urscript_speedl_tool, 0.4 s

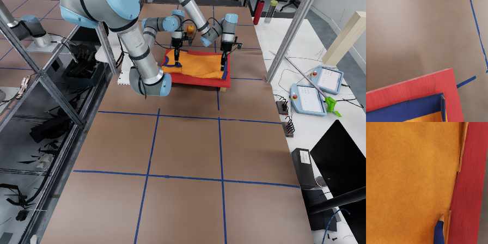R -41 833 1091, -5 96 -29, -3 -29 -96, 14. L 274 833 1033, -8 87 -48, -31 -48 -82, 15. Camera 979, 0 82 57, 100 0 0

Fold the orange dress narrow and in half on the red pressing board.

speedl(in_tool([0.008, -0.080, -0.056, 0.37, 0.04, 0.09]), a=5) # right
rq_move(158) # right
speedl(in_tool([-0.009, -0.057, -0.070, 0.05, 0.01, -0.05]), a=5) # left
rq_move(159) # left
